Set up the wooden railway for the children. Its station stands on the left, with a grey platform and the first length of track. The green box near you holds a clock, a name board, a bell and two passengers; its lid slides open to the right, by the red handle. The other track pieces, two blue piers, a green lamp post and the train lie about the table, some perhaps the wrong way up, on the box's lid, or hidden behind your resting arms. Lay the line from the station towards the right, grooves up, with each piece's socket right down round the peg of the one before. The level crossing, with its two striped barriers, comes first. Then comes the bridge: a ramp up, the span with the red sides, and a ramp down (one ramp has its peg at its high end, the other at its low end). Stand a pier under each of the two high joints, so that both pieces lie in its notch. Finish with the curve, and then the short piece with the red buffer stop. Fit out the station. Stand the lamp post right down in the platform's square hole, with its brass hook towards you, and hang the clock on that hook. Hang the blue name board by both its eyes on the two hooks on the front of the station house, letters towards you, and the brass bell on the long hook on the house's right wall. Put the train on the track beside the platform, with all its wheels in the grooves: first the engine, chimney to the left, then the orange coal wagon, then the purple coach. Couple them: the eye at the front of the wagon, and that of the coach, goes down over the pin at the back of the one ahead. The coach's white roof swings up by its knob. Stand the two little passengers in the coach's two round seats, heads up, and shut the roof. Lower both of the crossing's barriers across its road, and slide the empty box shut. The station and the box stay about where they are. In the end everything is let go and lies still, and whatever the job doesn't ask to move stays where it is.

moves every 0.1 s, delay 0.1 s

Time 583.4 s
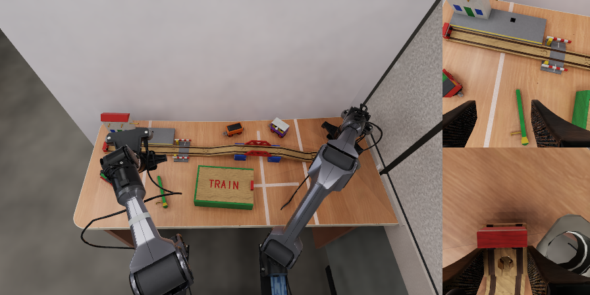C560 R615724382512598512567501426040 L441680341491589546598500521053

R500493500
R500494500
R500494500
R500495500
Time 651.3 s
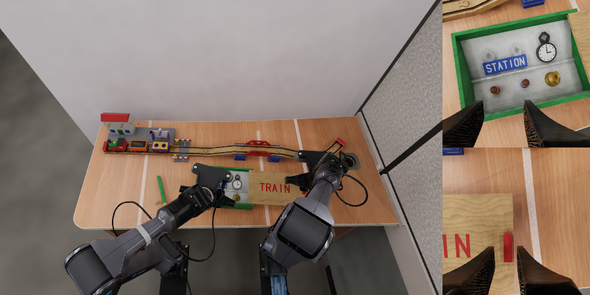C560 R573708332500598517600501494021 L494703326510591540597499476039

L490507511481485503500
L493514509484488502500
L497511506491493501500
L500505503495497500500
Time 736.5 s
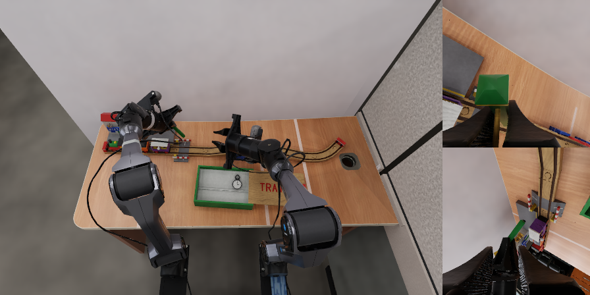C560 R497682365435552555483561422024 L456696388530583547581452534010

L452518526520515534491
L452518525519515534491
L453517524519514534491
L461520518515510526491
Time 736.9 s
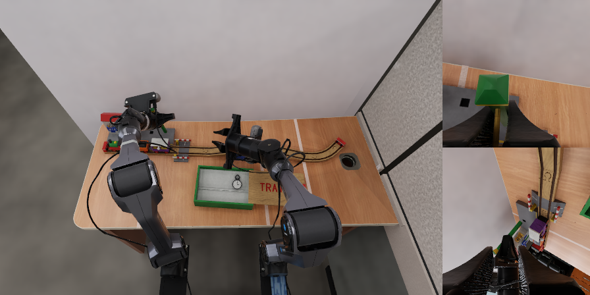C560 R497682365435552555483561422024 L443700396512578561598480507010

L467524512511506519491
L479520506505502510491
L486514503502499505491
L492508501500497502491
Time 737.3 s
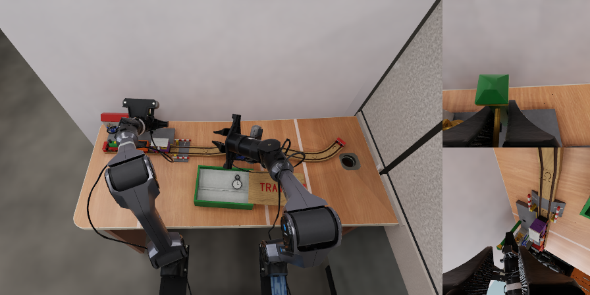C560 R497682365435552555483561422024 L435705400505571570600498495010

L493507500500497501491
L494507499
L494507499
L496506499
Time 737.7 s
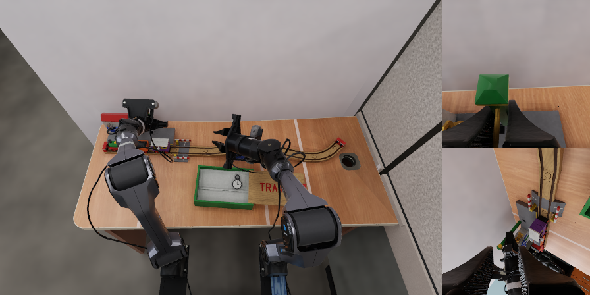C560 R497682365435552555483561422024 L434705400503571571600499496010

L497504499
L498502500
hold
hold
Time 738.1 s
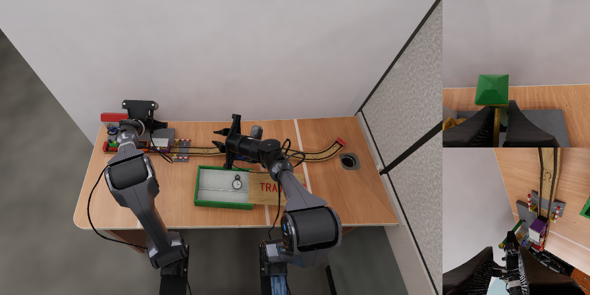C560 R497682365435552555483561422024 L433707400502571570600499497010

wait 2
L497499498
L495498497
L494498497
L497500497
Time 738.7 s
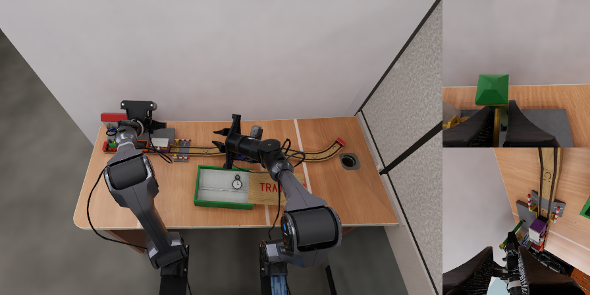C560 R497682365435552555483561422024 L432707399501571571600500499010

L501503498
L503505499
L503506499
L503505499
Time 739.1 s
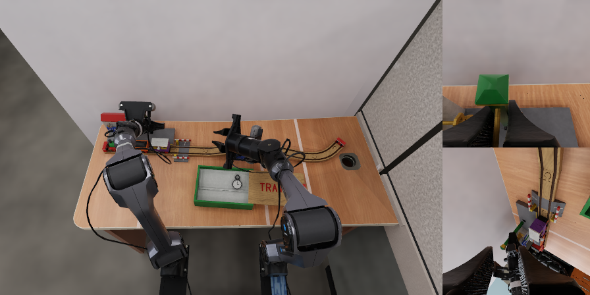C560 R497682365435552555483561422024 L431707399501571571600500498010

L502503499
hold
hold
hold
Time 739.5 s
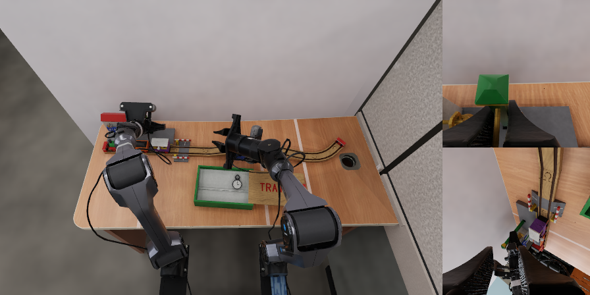C560 R497682365435552555483561422024 L431708399502571571600499498010

hold
L501502499
L501502499
L501502499
hold
L500502500
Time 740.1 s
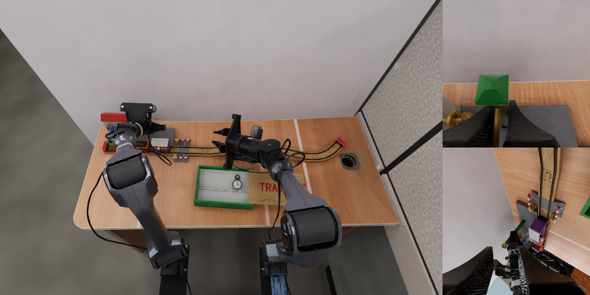C560 R497682365435552555483561422024 L431708398502571571600499498010

L500504500
L500506500
L500507500
L500508500
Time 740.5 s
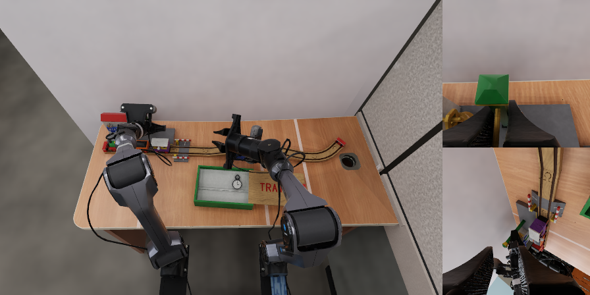C560 R497682365435552555483561422024 L431710399502571571600499498010

L500509500
L500506500
L500503500
L500503500
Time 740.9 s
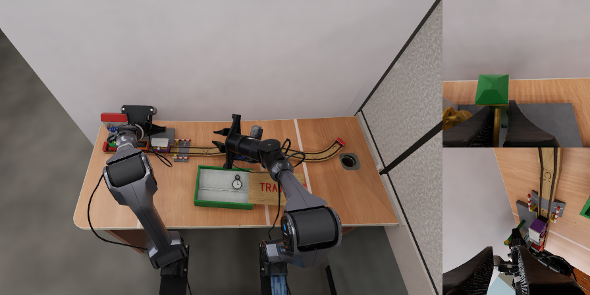C560 R497682365435552555483561422024 L431711399502570571600499498010

L500503500
L500503500
L501503500
L500503500
L500503500
L500502500
L500503500
L500502500
L500502500
L500502500
L500502499
R517500494501495490500 L499502499499500500515
R535500488503489480500 L499502500499500500515
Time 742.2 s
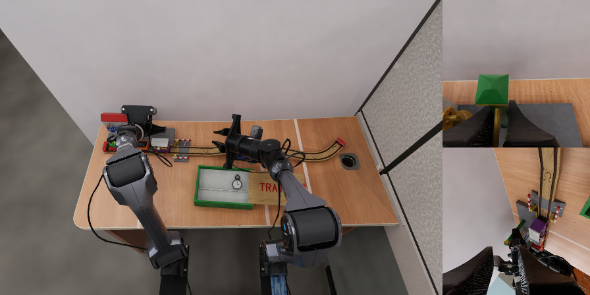C560 R498682365435553555484561422024 L431712399502570571600499498011

R553500482505483470500 L500491488499500500511
R562498479506479465500 L500473478
R567498477507477463500 L501461469
R568498476507476461500 L501455465
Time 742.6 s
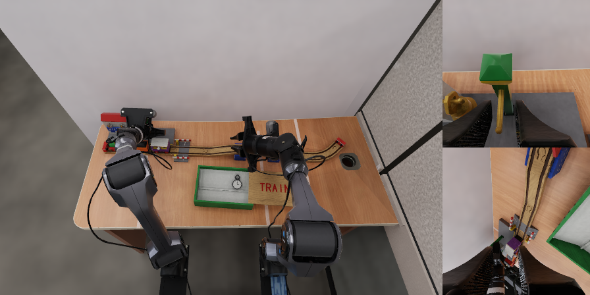C560 R515682359445569547517564425024 L430711394500572569600501499023

R569498476507475461500 L519468468497500497500
R569497477507476461500 L536483472491499494500
R570497478508476461500 L552494472484498492500
R570496479508476461500 L562499469480498491500
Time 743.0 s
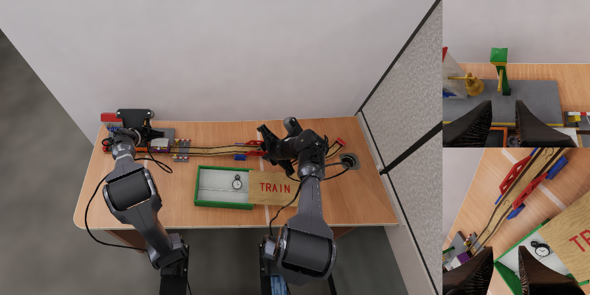C560 R537682350467586539561551439024 L435703385500575566600498501023

R570496480507475461500 L563500466479497491500
R570495480507475460500 L562500465478496491500
R565495482507477463500 L560500465479495492500
R561495485507478465500 L559499465479495492500
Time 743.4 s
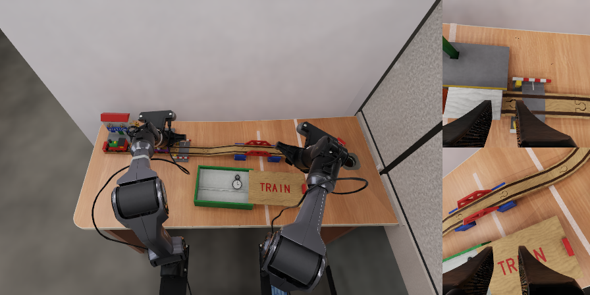C560 R559681342493591540590523463024 L455705375508589545599489504023

R540497492505486477500 L558496467479495492526
R522498499503492487500 L558495468479495492526
R509498503502497495500 L558495467479495493514
R505498504502499497500 L558498467479495493500
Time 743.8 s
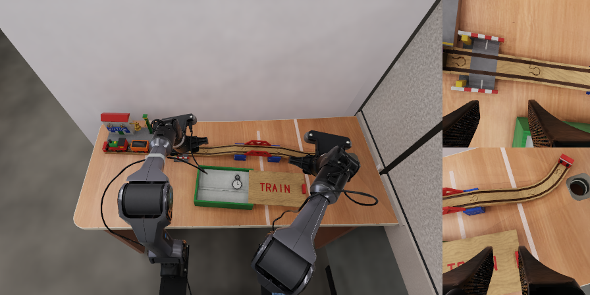C560 R571681339507589544597503478024 L475706365514596524598482512048

R504498504 L558500466478495493500
R504498504 L559500466478495493500
R503499503 L560499466477495492500
R502499502 L560499466477495492500
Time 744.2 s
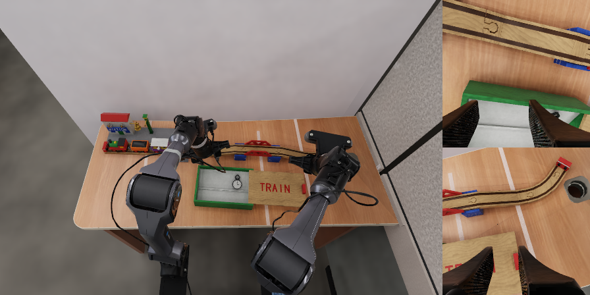C560 R572680339509589545598502478024 L494707356521598502596479521049

L552504468479496493500
L545508471480497495500
L527505480487499498500
L513499488493499499500
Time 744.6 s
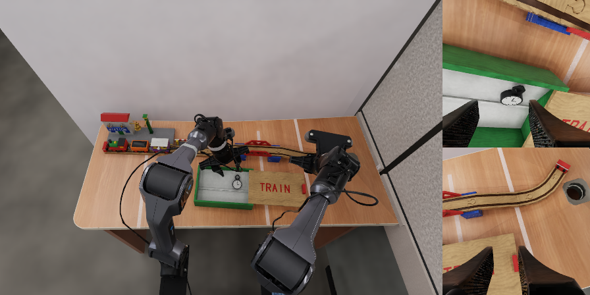C560 R572680340509588546598501478024 L511710347527595482593479530049

L504495494497500500500
L502493496
L502493496
L501494495
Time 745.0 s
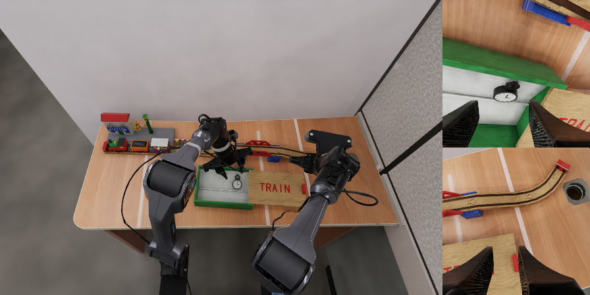C560 R572680340509588546598501478024 L513711346528594479593479531049

L501495496
L501496497
L501497499
L500497500
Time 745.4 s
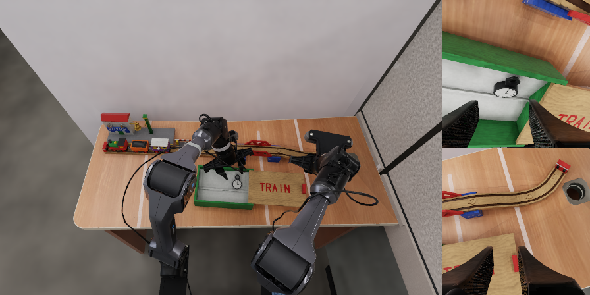C560 R572680340509588546598501478024 L513710345527594478593480531049

L500497500
L500498500
hold
hold
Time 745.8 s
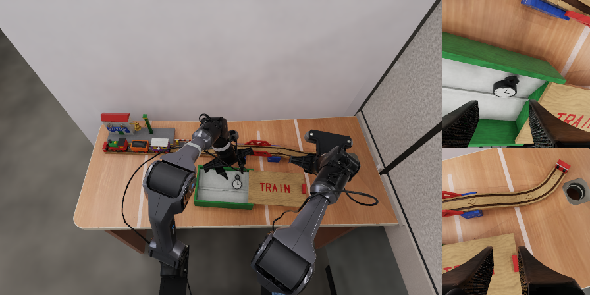C560 R572680340509588546598501478024 L513710345528594478593480531049

hold
L503510495496501500500
L506520491492503501500
L508531487491503502500
L509537485492503502500
L507532488495502501500
L506528494
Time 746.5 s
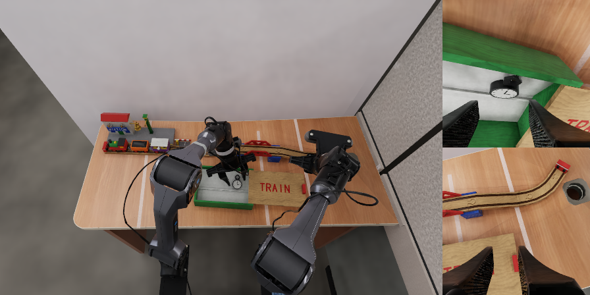C560 R572680340509588546598501478024 L515717341525591469594484530049

L504519500
L502513502
L501509502
L500509501
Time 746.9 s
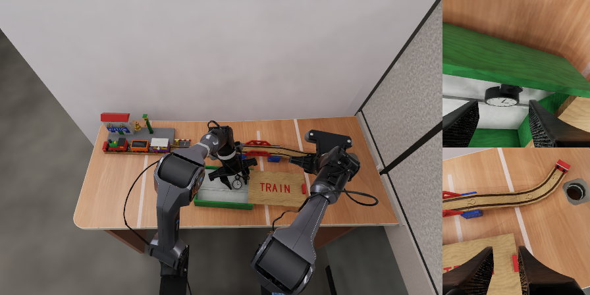C560 R572680340509588546598501478024 L517720340526591468594484530049

L500509501
L500507501
L500504501501500500495
L500502500500500500495
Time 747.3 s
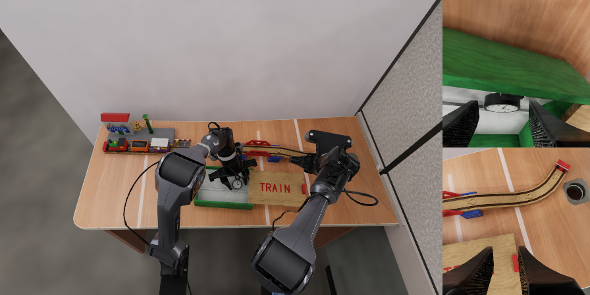C560 R572680340509588546598501478024 L517722340525591469594484530048

L500501500500500500492
L499500500500500500492
L499500500500500500492
L499500500500500501492
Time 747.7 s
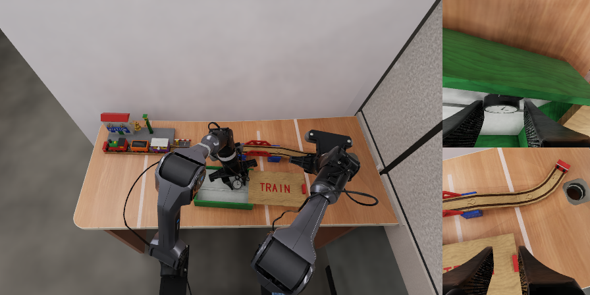C560 R572680340509588546598501478024 L517723340526591469594484530038

L499500500500500501492
L499500501500500500492
L499500501500500500495
L499500501500500500495
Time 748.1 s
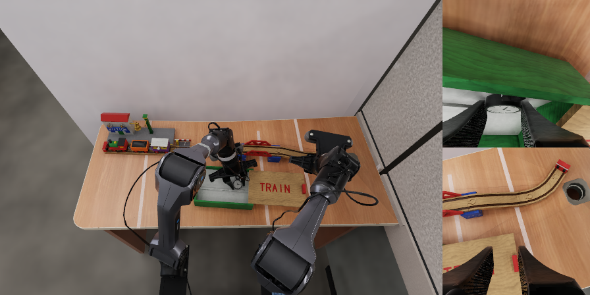C560 R572680340509588546598501478024 L517723340526591469594484530033

L499500500500500500506
hold
hold
hold
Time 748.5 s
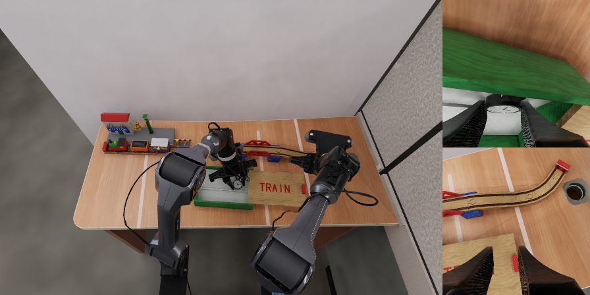C560 R572680340509588546598501478024 L517723340526591469594484530033

L499483500503500500500
L498465501505499499500
L487450506510498499500
L477441510515498499500
L463446517519498499500
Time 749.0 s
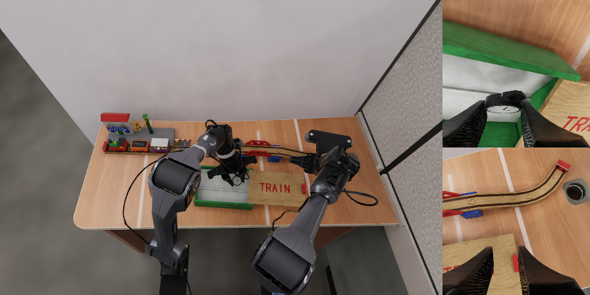C560 R572680340509588546598501478024 L515713341527593475594481529033

L454453521521498500500
L446469524521499500500
L441482525521500501500
L439491527521501501500
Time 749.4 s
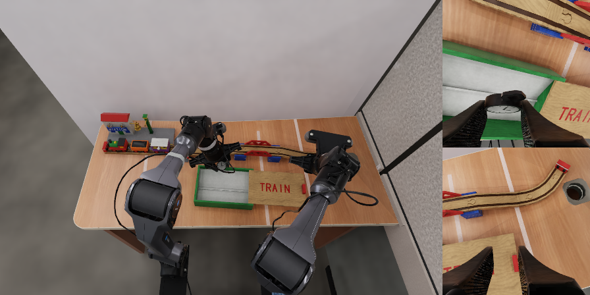C560 R572680340509588546598501478024 L500700348528596497593474527033

L439494530522501501500
L440495531522501500500
L441494532523501500500
L442493532523501500500
